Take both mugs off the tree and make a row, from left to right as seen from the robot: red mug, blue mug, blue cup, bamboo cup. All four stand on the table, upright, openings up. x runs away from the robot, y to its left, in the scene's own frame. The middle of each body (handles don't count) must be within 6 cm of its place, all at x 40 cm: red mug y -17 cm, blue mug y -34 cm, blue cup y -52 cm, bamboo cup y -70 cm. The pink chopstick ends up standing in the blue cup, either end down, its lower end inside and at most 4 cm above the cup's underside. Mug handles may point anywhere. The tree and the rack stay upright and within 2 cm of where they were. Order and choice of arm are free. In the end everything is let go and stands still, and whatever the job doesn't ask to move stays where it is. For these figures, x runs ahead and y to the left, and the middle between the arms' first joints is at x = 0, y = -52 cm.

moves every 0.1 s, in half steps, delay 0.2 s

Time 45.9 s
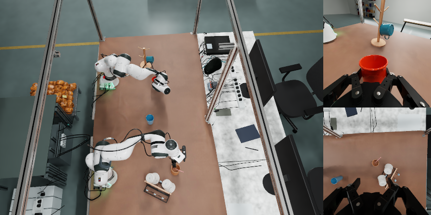C562 R523945371511599502505501400089e399899362 L479999613466557575587489548072e410932576

L473496456525496516490e496570442
L471500454525496516490e496580440
L467502452527498518490
L465500451527498520490
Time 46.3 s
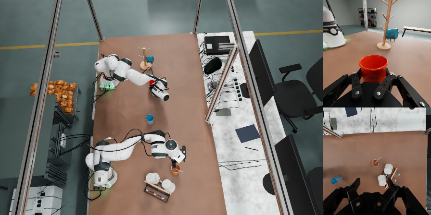C562 R523945371511599502505501400089e399899362 L471999605458546578586494551072e410939569

L466506447526498524490
L468512448524498524490
L481510461519500519490
L492520473515502513490e500582466
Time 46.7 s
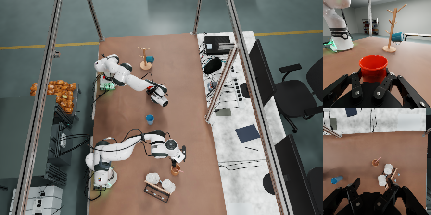C562 R523945371511599502505501400089e399899362 L462999597450533580585498553072e410948563

L499522482513502511490e498576472
L505514490511502509490
L510512495510502505490
L512510497508504503490
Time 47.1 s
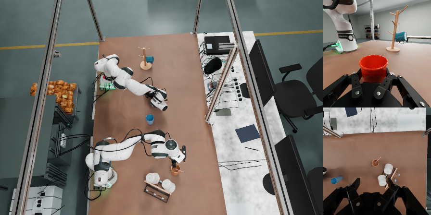C562 R523945371511599502505501400089e399899362 L459999593448527581584501554072e411957560

L514508499508504503490
L514504501508504503490e491542481
L514506503506502502490e489542481
L514504503508504501490
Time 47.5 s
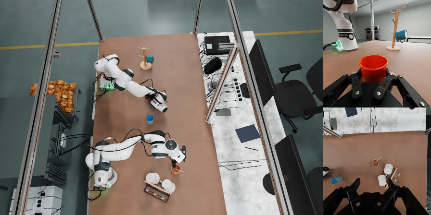C562 R523945371511599502505501400089e399899362 L459999592447526581584501554072e411961559

L514504503508504501490
L512506501508506501490
L512506501506506500490
L512506501504506500490
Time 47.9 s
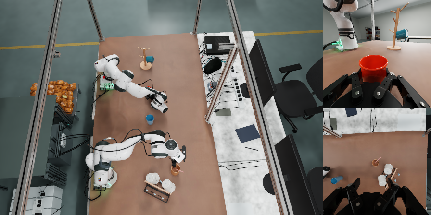C562 R523945371511599502505501400089e399899362 L459999592447525581584501555072e411964559

L512506501504506500490
L512506501504506500490
L512506501504506500490
L512506501504506500490
L512506501504506500490
L512506501504506500490
